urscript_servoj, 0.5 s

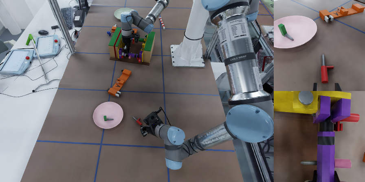R joints 32 -33 67 -72 117 -100, 500 62 64, -2 21 -98, 18 96 20, 31. L joints -42 -73 -67 -211 -103 -28, 351 680 56, 46 -49 -74, -72 -69 0, 36. Camera 377 1112 1026, 3 -58 -82, -100 -4 0
servoj([0.5596, -0.5779, 1.1679, -1.2624, 2.0377, -1.7486]) # right
rq_move(164) # right
servoj([-0.7395, -1.2681, -1.1721, -3.6826, -1.7967, -0.4814]) # left
rq_move(151) # left

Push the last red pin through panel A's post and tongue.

rq_move(255) # right
servoj([-0.7231, -1.3177, -1.1299, -3.6716, -1.7870, -0.4875]) # left
rq_move(150) # left
